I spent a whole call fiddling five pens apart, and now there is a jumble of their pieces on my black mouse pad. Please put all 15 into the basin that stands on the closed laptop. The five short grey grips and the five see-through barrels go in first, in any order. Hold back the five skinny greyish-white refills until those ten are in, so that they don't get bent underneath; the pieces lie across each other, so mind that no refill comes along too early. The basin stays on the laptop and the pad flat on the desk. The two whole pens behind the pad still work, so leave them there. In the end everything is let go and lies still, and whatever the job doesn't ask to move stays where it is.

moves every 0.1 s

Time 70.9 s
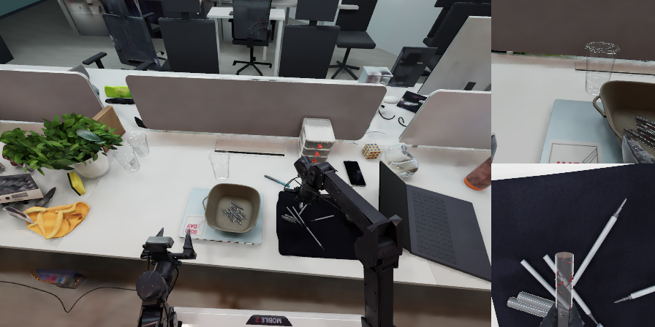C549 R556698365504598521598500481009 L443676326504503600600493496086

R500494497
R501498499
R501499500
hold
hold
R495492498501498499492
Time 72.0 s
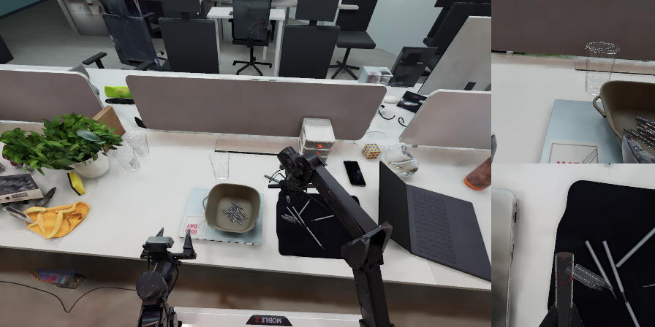C549 R536681363497596528600500508009 L443676326504503600600493496086

R431480483505463501492
R429491482507462502492
R428509486508463503492
R431525488507465502492
R444541494504473501492
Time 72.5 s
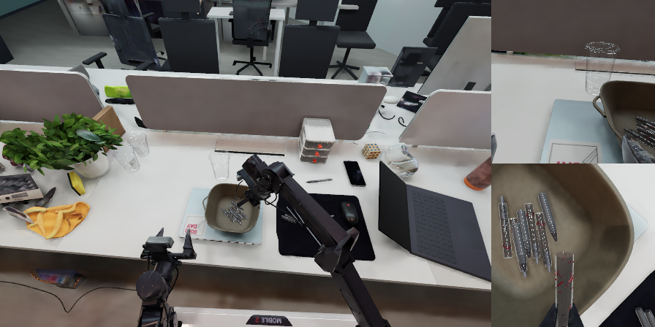C549 R504684357479593529580499560009 L443676326504503600600493496086

R454550496501479499492
R471548499499488498492
R482542499499494499492
R489524501
R491513503501499503492
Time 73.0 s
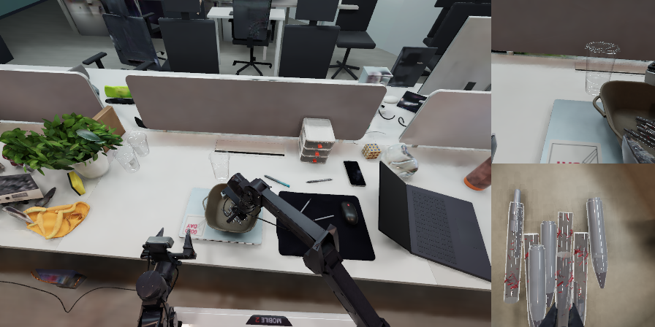C549 R495706355480595524571497570009 L443676326504503600600493496086

R493501503502499503492
R496497501
R497495500
R497494500
R497493501
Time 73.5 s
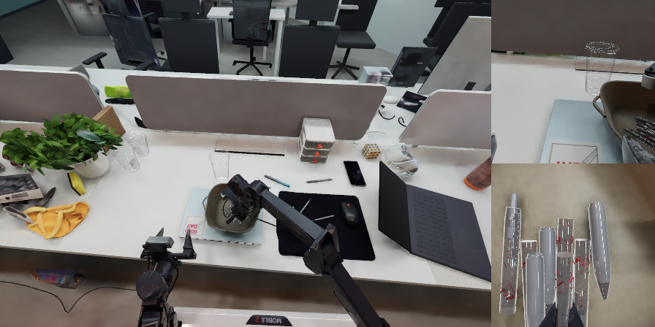C549 R494708356479595524571497570009 L443676326504503600600493496086

R497493501
R497494500
R497496500
R498498500
hold
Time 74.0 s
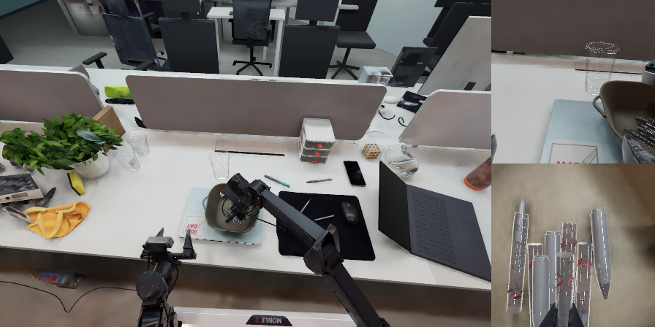C549 R493706356478594525571498571009 L443676326504503600600493496086

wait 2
R500499500500500500514
R500499500500500500507
R503490500
R506482500
R520465501499499500500
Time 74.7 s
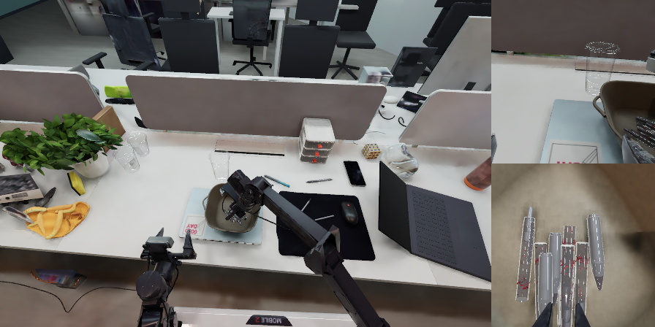C549 R494699356476593526570498571016 L443676326504503600600493496086

R535456501499497498500
R556464502497492496500
R570477504496489494500
R576503506496486492500
R575521506496485492500
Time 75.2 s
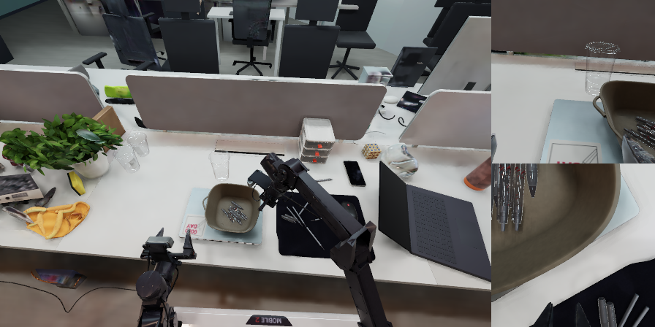C549 R520687357479596519562498578016 L443676326504503600600493496086

R563532505497485495500
R556536507498486497500
R537530506500490498500
R523521504500493499500
R507509502501496500500
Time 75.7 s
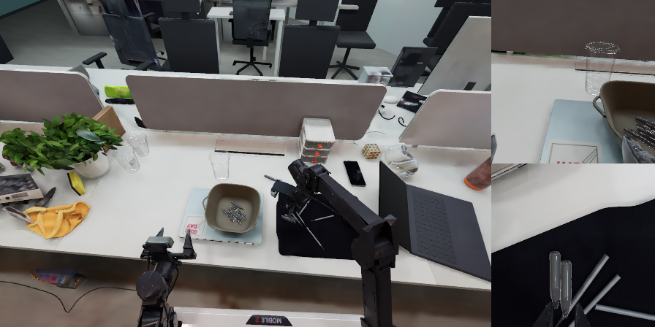C549 R545701358482598512547498588016 L443676326504503600600493496086

R502504500
R500502499
R500502499
R500502498
R500502498
R500502499
R500502499
R500502499
R500502499
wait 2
R500508499
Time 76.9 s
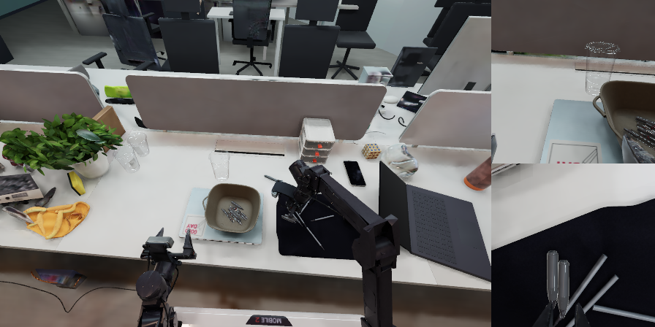C549 R546702358482598512547498588016 L443676326504503600600493496086

R500515500
R500519502
R499521503
R499519503
R499517504501501501500
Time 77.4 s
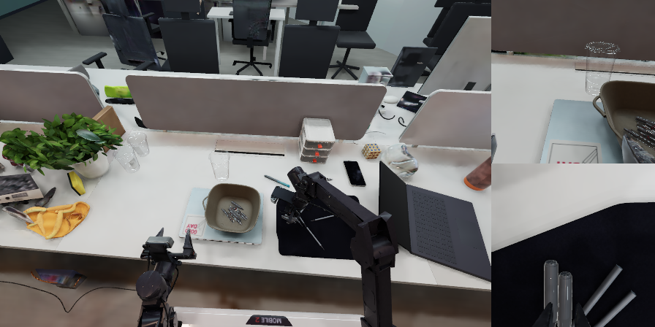C549 R546710358482598511547499589016 L443676326504503600600493496086

R499514504
R500513503
R500510503
R500508503
R500507502
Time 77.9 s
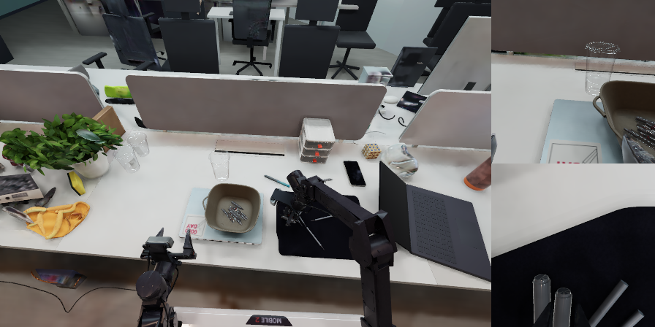C549 R545715358482598512547498588016 L443676326504503600600493496086

R500506501
R500502502
R500501502
hold
hold
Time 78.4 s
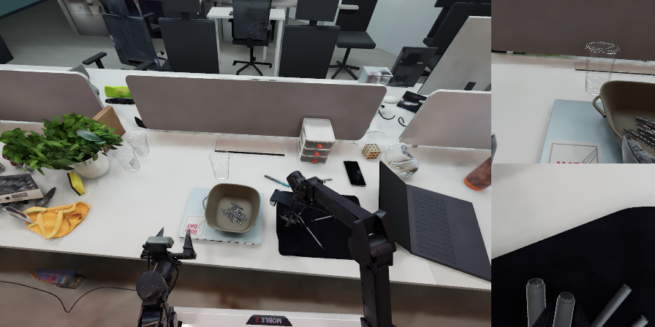C549 R545716358482598512547498588016 L443676326504503600600493496086

hold
hold
hold
R500500500500500500485
R500500500500500500485
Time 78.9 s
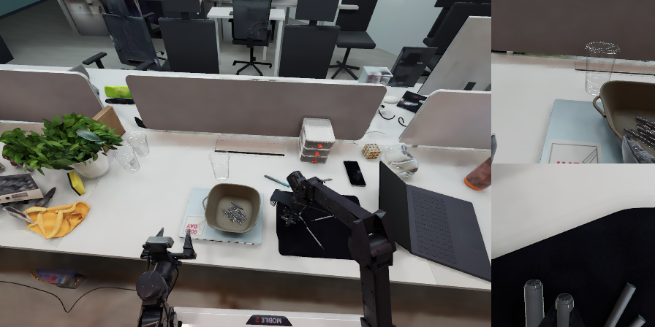C549 R545716358481598512547498588010 L443676326504503600600493496086

R500500500500500500491
R500500500500500500491
R500492500500500500491
R500485500
R501466499
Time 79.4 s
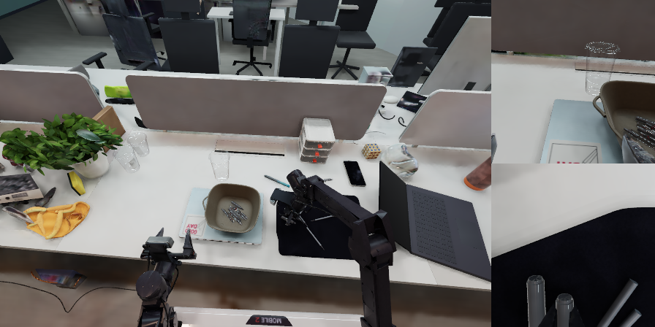C549 R545714359482598511547499588010 L443676326504503600600493496086

R501450498
R501451498
R501463497
R501483495
R501493497
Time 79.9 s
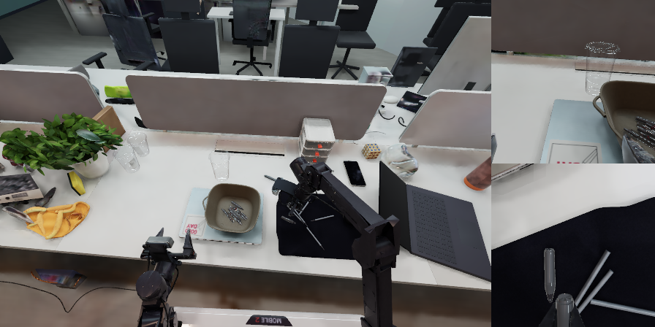C549 R546698359481598512547498588010 L443676326504503600600493496086

R500498498
R499497499
R499497499
R499497499
R499498500
R500498500
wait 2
R492493499500501500491
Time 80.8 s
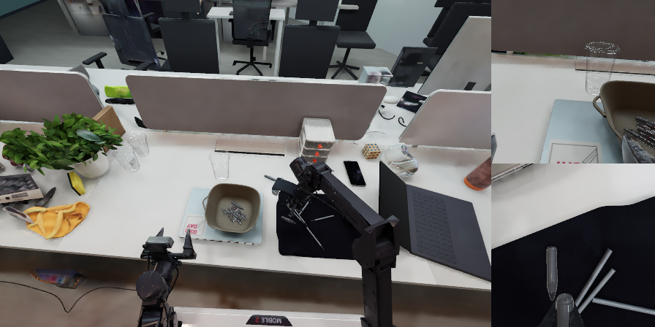C549 R545697358481598512547498588010 L443676326504503600600493496086

R483487498501502501491
R462478495502505503491
R447474493501508504491
R434475491502511505491
R431482490502514505491
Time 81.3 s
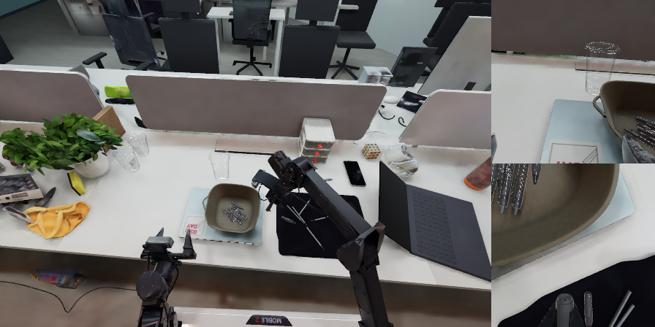C549 R521684357475595519555497584010 L443676326504503600600493496086

R429497491503515506491
R429508492503515506491
R436526496503513505491
R446541497502512503491
R464545503502509502491
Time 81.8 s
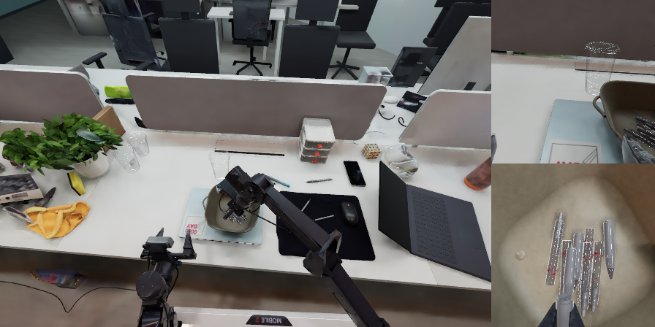C549 R491691353472592527567499574010 L443676326504503600600493496086

R477542505502505501491
R488527508503503501491
R493516509504502502491
R496510505
R498501504
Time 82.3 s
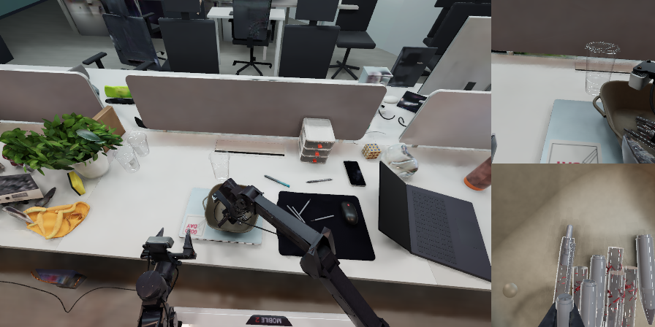C549 R485706353473592528570499571010 L443676326504503600600493496086

R498494505503501501491
R499496504
R500498504
R500501503
R500500502
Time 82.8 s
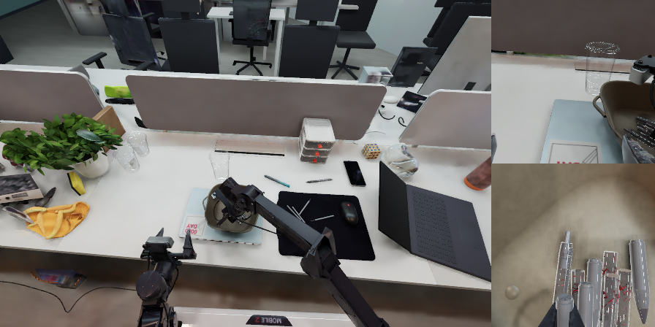C549 R485705354472591530570498571010 L443676326504503600600493496086

hold
hold
hold
R499500501500500500514
R499500501500500500512
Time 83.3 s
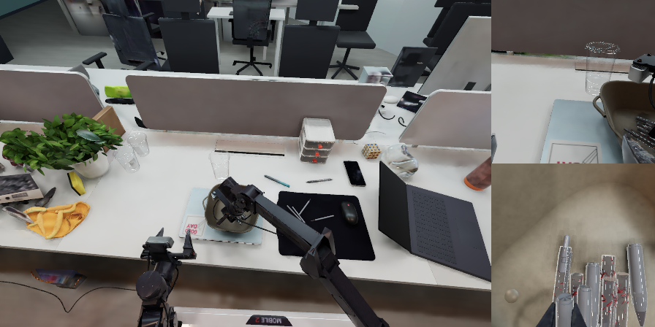C549 R484704354472591531571498571016 L443676326504503600600493496086

R503493499499500500509
R506486499
R518468500499499499500
R529455500
R548458500498495497500
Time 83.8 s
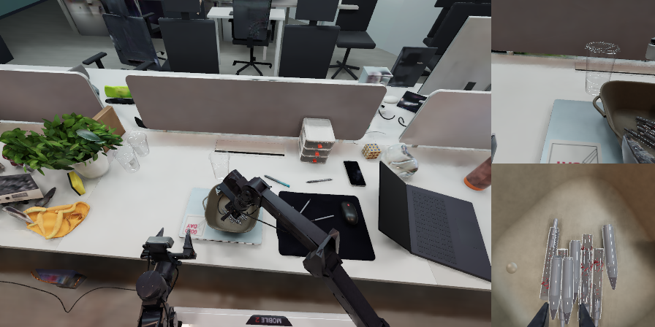C549 R489696354473592529571498571021 L443676326504503600600493496086

R561465501498491496500
R568486501496488494500
R570500501496487493500
R568514502496486493500
R563519501496485495500
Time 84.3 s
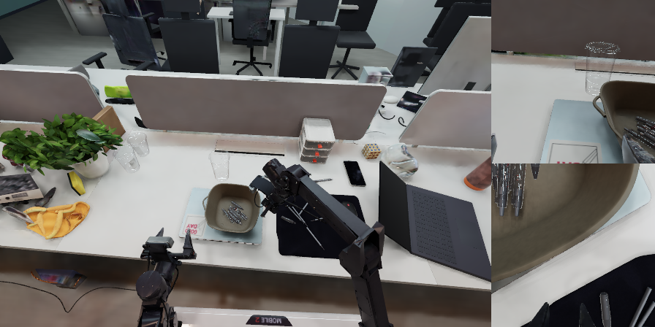C549 R526691354480596518559497581021 L443676326504503600600493496086

R555524502497487496500
R548526502498489497500
R530520502500492499500
R518513502500494501500
R505503501501496502500
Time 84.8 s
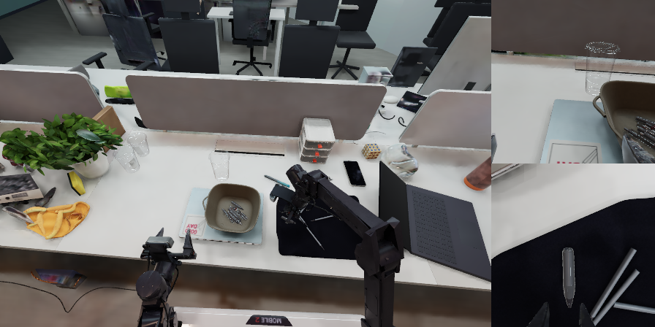C549 R544702354484598512550498587021 L443676326504503600600493496086

hold
R498496499
R498497498
R499498498
R499498499
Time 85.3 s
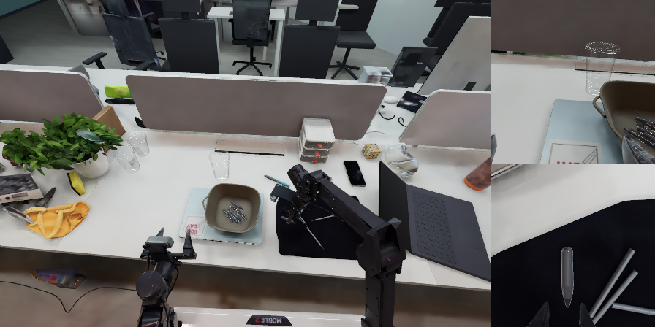C549 R544702354482598513549498587021 L443676326504503600600493496086

hold
hold
hold
R501508500
R501516500500499500500
R500526501
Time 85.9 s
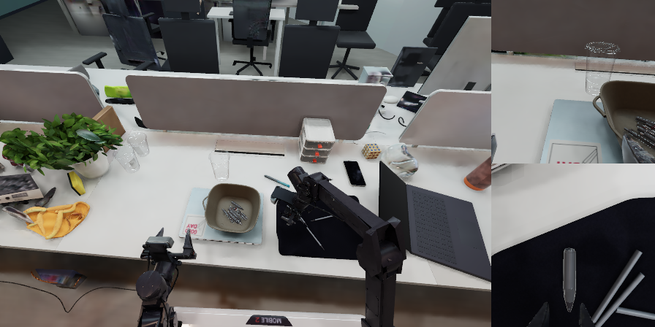C549 R545705353482598512548498588021 L443676326504503600600493496086

R499530503500498500500
R499529503
R500525502
R499517502
R499513501
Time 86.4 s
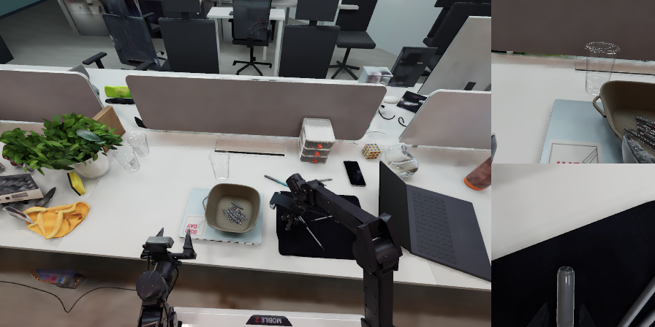C549 R544714354481598512546498589021 L443676326504503600600493496086

R500508501
R500506500
R500505500
R500505500
R500505500
R500505499
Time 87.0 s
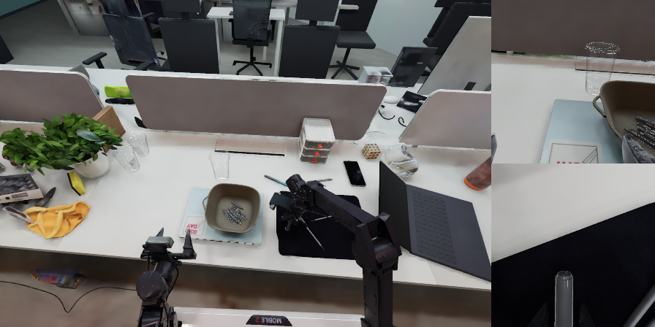C549 R544716354481598512546498589021 L443676326504503600600493496086

R500503499
hold
hold
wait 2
R500501500500500500479
R500502500500500500479
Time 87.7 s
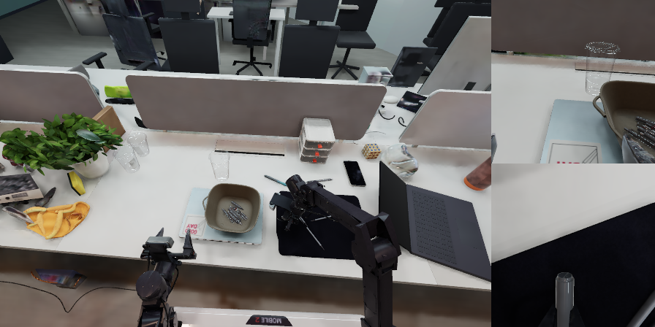C549 R544716354482598512546498589010 L443676326504503600600493496086

R500501500500500500491
R500500500500500500491
R500493500500500500491
R500485500
R500465499
R501449498
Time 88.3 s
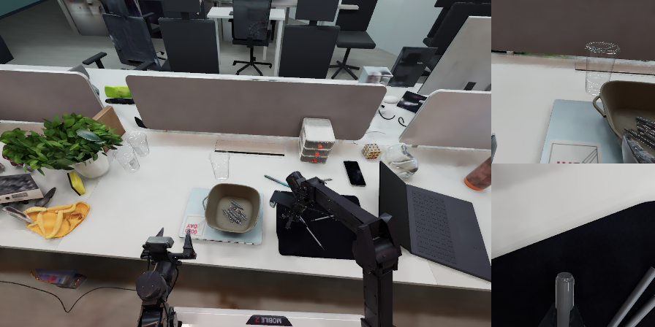C549 R544709354482598511546498589010 L443676326504503600600493496086

R501451498
R501465496
R502484495
R501492496
R500495498
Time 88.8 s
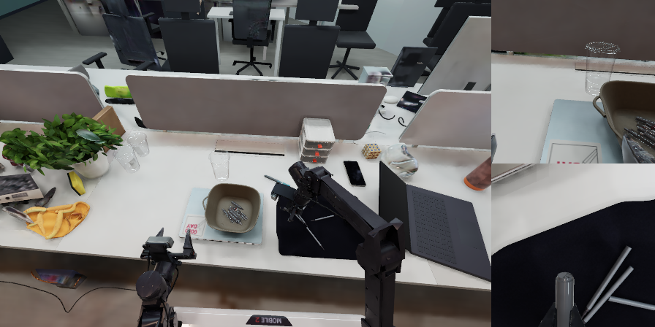C549 R545698354482598511546499589010 L443676326504503600600493496086

R500495499
R500496500
R500496500
R500496500
R500497500
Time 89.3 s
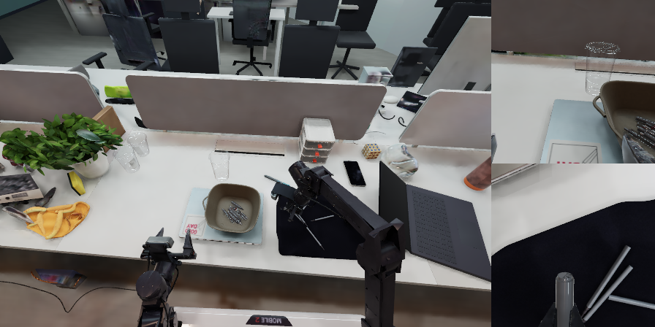C549 R544698354482598511546498589010 L443676326504503600600493496086

hold
hold
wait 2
R494493500500501500491
R487486500501502501491
R469476501501505502491
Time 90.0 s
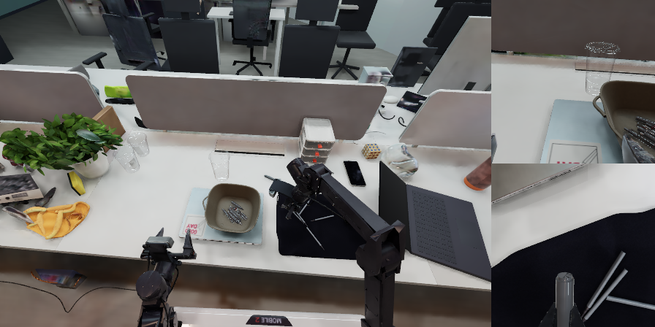C549 R540692355480597514547497588010 L443676326504503600600493496086

R457470501500509503491
R443472500501512504491
R438479500501515504491
R436500502501516505491
R439516502502516506491
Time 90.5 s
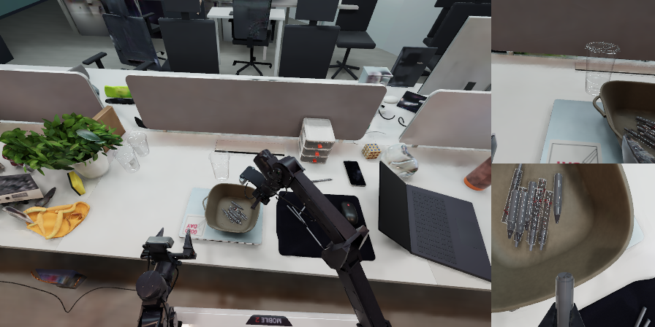C549 R510681356474594523561498579010 L443676326504503600600493496086

R451537505501514503491
R459547508501512502491
R474548509500508500491
R484544508501505500491
R493530507502503500491
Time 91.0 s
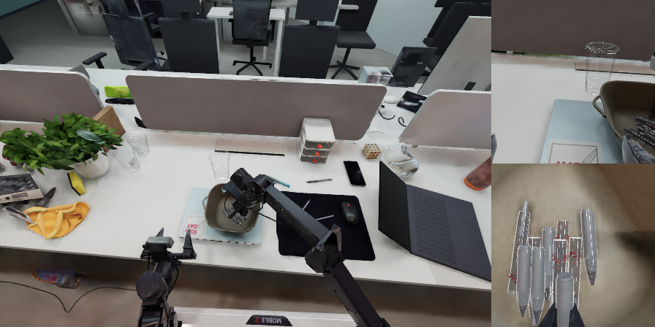C549 R495701357476594524569499572010 L443676326504503600600493496086

R495517507503502501491
R496502507503501502491
R498498506503501501491
R500499504
R500499503
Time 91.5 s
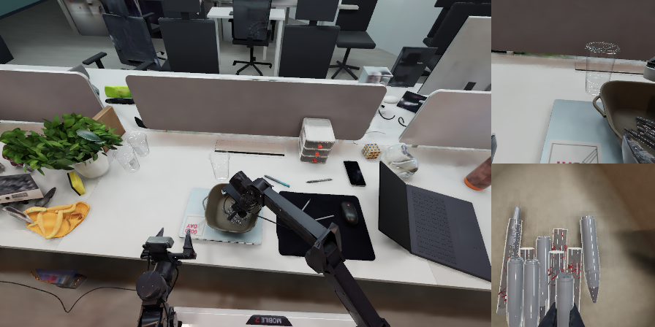C549 R494705358475593526570499572010 L443676326504503600600493496086

R500499503
R500498503
R500499503
hold
hold
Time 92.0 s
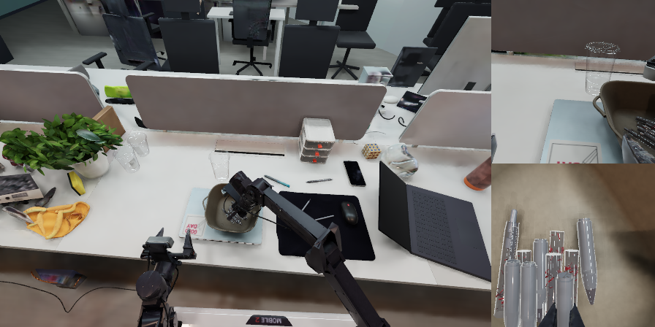C549 R494705359476593527570498571010 L443676326504503600600493496086

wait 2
R500499500500500501514
R500498500500500501509
R503490499500500500506
R506482498
R522465493498501499500
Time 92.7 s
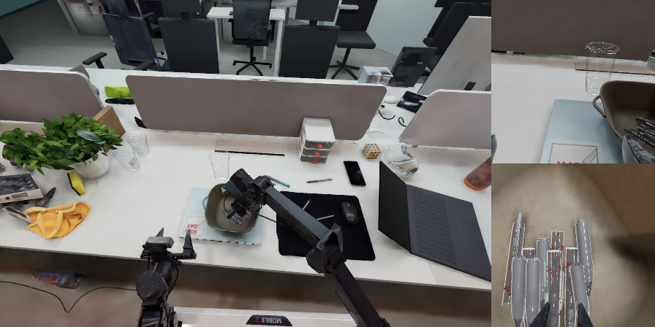C549 R495700358475593528571498571019 L443676326504503600600493496086

R538454488498502498500
R556458483496504497500
R567472480494506496500
R573491477492507495500
R573500476492508495500
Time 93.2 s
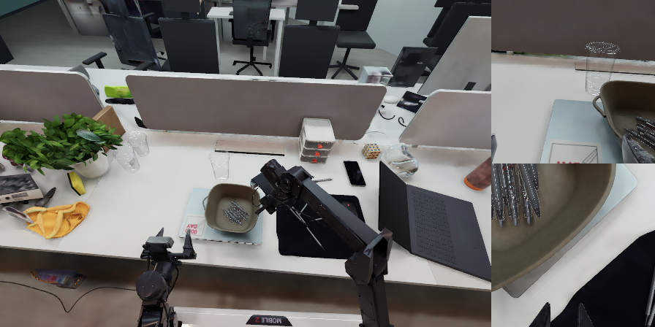C549 R525683349483596524578499562019 L443676326504503600600493496086

R572511478493508495500
R570518479493509495500
R567529481493508495500
R564536482494507496500
R554546485495505497500
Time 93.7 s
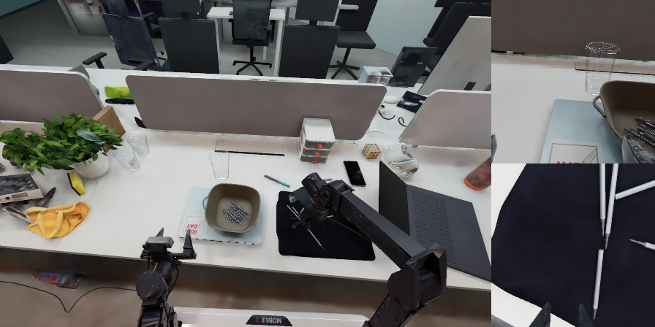C549 R555692338493598516587498550019 L443676326504503600600493496086

R544551488497503498500
R526547493
R514539497
R504529501
R501525500
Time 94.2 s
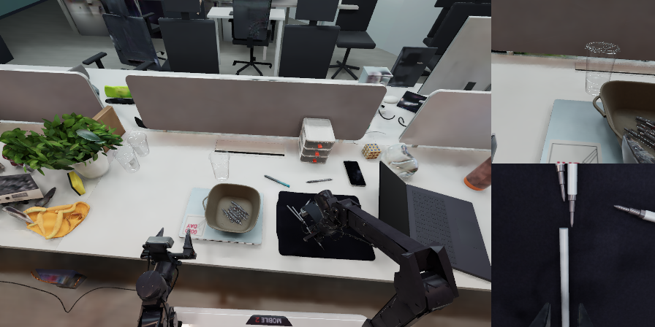C549 R569712335496599515588497547019 L443676326504503600600493496086

R499519499
R500514498
R500509497
R500507496497499500500
R500506496497499500500
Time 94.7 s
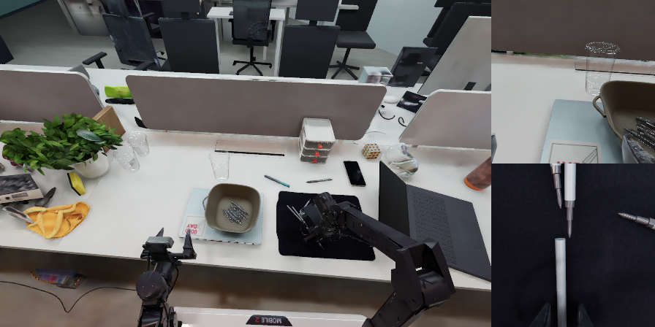C549 R569715335495599516588497547019 L443676326504503600600493496086

R500505496497499500500
R500505496
R500505496
R500504496
R500502497
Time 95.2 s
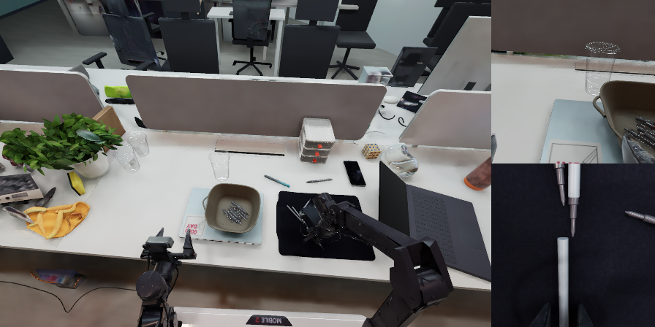C549 R568716335495599514588498548019 L443676326504503600600493496086

R500501498
R500501498
hold
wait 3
R500501500500500500481
R500501500500499500481
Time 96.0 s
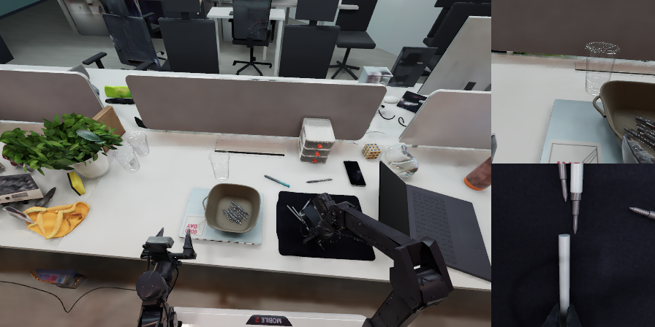C549 R569716334495599513588498548006 L443676326504503600600493496086

R500500501500500500494
hold
R500492501
R500484500
R496465501
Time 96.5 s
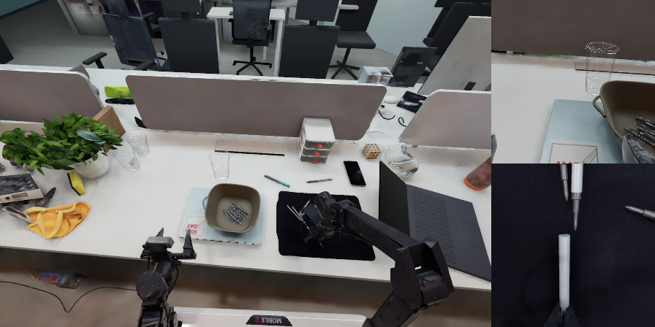C549 R568713334495599512588498548005 L443676326504503600600493496086

R493450501
R491455500
R492468498
R496485497
R500494498
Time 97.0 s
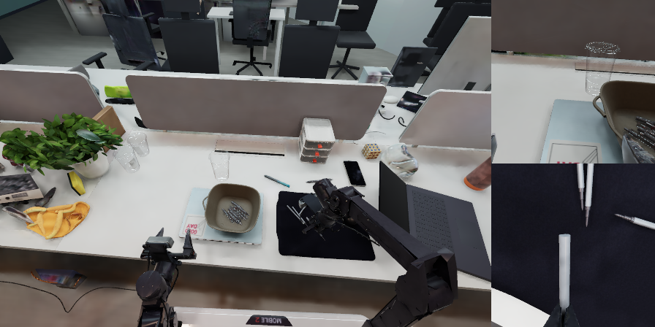C549 R565697335495599513587498549005 L443676326504503600600493496086

R501499499
hold
hold
hold
hold
hold
